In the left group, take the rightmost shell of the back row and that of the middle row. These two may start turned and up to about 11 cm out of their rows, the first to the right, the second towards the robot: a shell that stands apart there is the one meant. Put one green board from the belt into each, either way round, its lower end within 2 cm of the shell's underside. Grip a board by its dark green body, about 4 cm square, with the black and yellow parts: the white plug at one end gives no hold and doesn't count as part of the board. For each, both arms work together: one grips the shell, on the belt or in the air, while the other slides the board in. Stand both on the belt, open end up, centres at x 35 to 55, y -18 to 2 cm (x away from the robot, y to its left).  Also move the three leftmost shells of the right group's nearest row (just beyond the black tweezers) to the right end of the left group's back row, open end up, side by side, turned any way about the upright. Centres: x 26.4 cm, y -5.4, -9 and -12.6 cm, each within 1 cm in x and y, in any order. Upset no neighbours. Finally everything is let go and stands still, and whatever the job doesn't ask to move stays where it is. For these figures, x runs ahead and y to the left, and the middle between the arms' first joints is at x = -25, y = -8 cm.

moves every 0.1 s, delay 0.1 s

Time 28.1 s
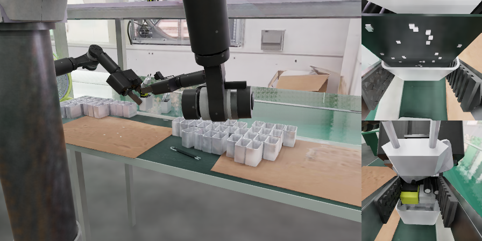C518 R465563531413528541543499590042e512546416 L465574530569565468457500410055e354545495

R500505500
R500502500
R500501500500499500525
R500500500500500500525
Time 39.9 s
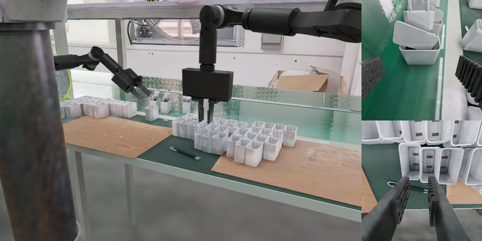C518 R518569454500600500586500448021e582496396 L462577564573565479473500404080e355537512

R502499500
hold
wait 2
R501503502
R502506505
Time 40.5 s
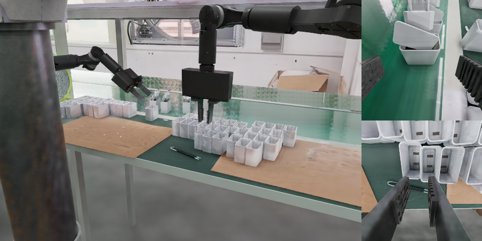C518 R518569454500600500586500448021e583495397 L462577564573565479473500404080e355537512

R504512507
R505518509e500498504
R503519505e500498504
R503517502500500499500
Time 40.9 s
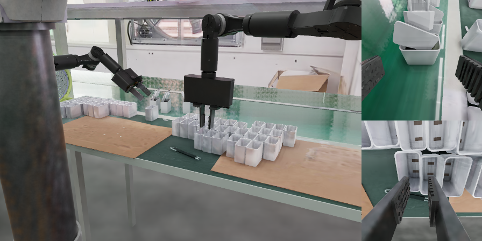C518 R519575457499600500585501448021e582495398 L462577564573565479473500404080e355537512

R501517501
R499517499
R499514499
R499511499
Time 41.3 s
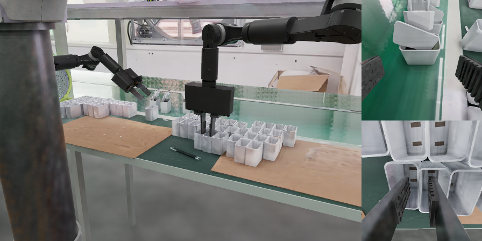C518 R520581458500600501585500447021e581497398 L462577564573565479473500404080e355537512

R500506499e502493504
R500502499e503490505
R502500500500500499479
R500500501501500500479
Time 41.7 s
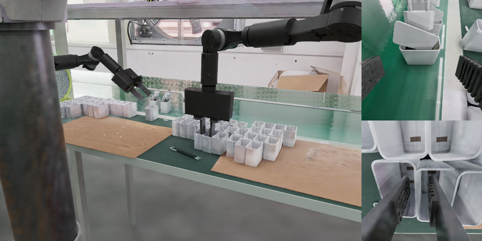C518 R520584457500600501585500448014e581496399 L462577564573565479473500404080e355537512

R499500500500500500495
hold
hold
hold
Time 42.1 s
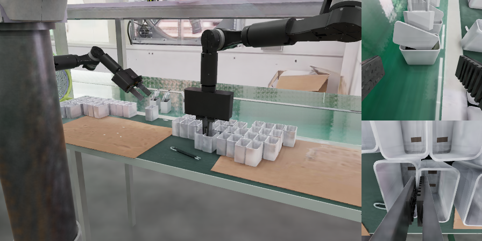C518 R520584457500600501585500448004e581496399 L462577564573565479473500404080e355537512

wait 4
R498496499
R497493499
R485491504500499500497
R474489509501498500497
R457491520501496501497
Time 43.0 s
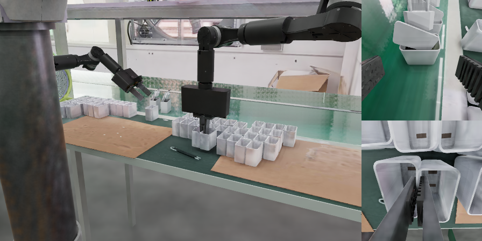C518 R516582458501600500585499448004e579497403 L462577564573565479473500404080e355537512

R446495527500495501497e469514550
R441496530500495501497e462516553
R440495530501495500497
R441496532501495501497
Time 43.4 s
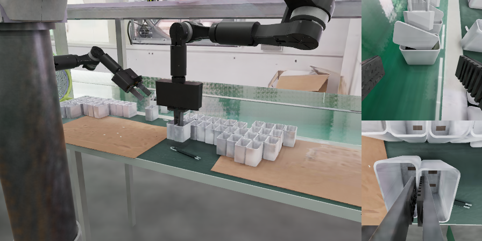C518 R495579468500600500588500453004e567502421 L462577564573565479473500404080e355537512

R442497533500495501497
R449499540
R454500547e448513532
R457501549e447512528
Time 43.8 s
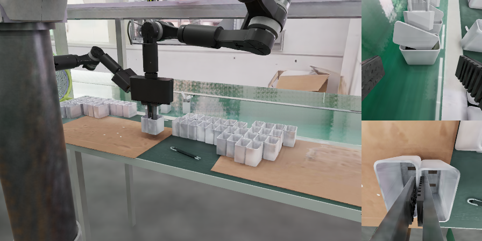C518 R474579485501600501590500457004e547507439 L462577564573565479473500404080e355537512

R455503548
R457502549
R458501549
R471501546
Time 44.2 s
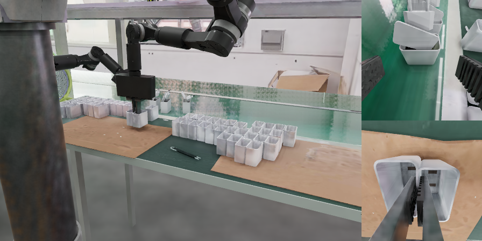C518 R458581506500600500590500457004e525508451 L462577564573565479473500404080e355537512

R482501542e459493515
R498500539e471493511
R508500534
R512501530
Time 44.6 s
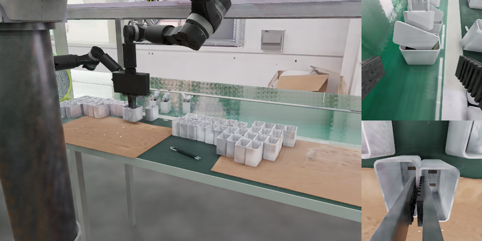C518 R454582523500600500590500457004e510504458 L462577564573565479473500404080e355537512

R512500527
R508501519
R504503512
R502504506
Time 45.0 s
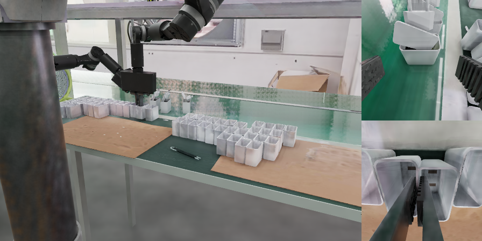C518 R459583533500600500590500457004e505499461 L462577564573565479473500404080e355537512

R500505502
R500504500
hold
R500500500500500500518
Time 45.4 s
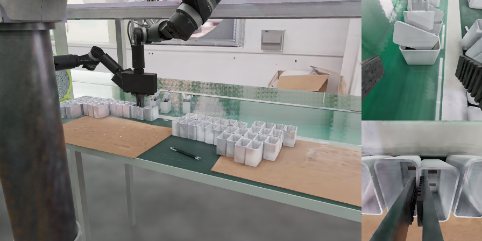C518 R459584535500600501590500457004e503498462 L462577564573565479473500404080e355537512

R500500500500500500518
R500500500500500500508
hold
hold
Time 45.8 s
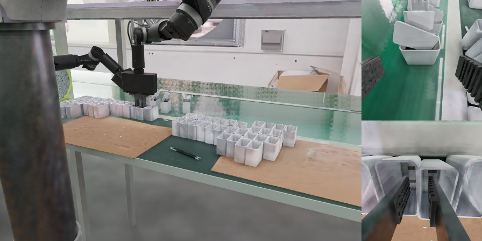C518 R459584535500600501590500457021e504499461 L462577564573565479473500404080e355537512

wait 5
R500498500502500499500
R499496500505500498500
R499491500508499497500
R501487499511499495500
R501483498511500494500
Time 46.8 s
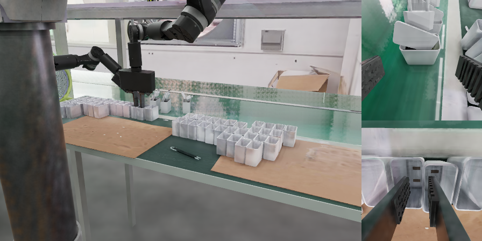C518 R458580535504599510590501457021e508500460 L462577564573565479473500404080e355537512

R501480497510499495500
R500477494509499496513
R501477491508500496513e514503495
R500477489507499497522e511503496
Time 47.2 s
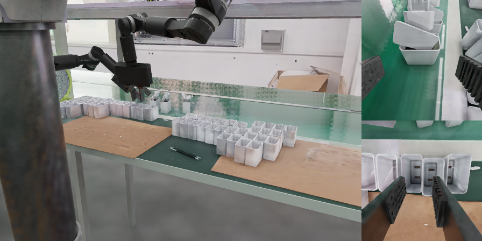C518 R458572533511596524590500457033e515501459 L462577564573565479473500404080e355537512

R498477487505499498518
R499483490503500498512
R499489494503500499507
R500495497
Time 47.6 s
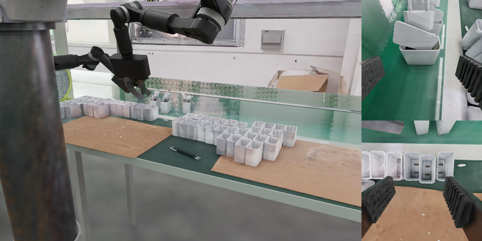C518 R457564528514594530590501457058e518501458 L462577564573565479473500404080e355537512

hold
hold
hold
hold
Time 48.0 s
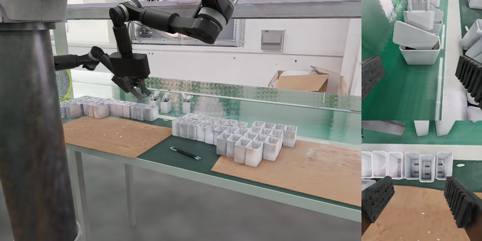C518 R457563528514594532590501457060e519500458 L462577564573565479473500404080e355537512

hold
hold
hold
hold
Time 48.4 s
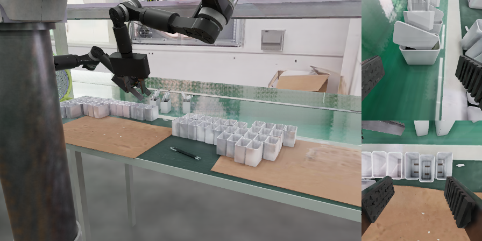C518 R457563528514594532590501457060e519500457 L462577564573565479473500404080e355537512

hold
hold
hold
hold
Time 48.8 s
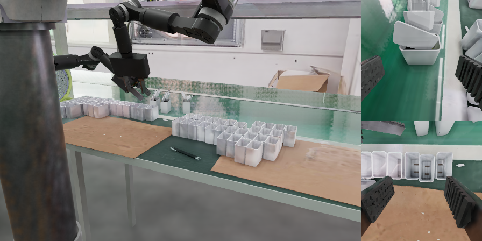C518 R457563528514594532590501457060e519500458 L462577564573565479473500404080e355537512

hold
hold
hold
hold
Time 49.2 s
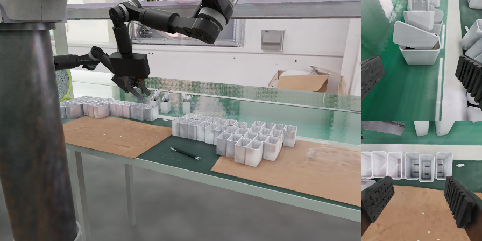C518 R457563528514594532590501457060e519500458 L462577564573565479473500404080e355537512

done
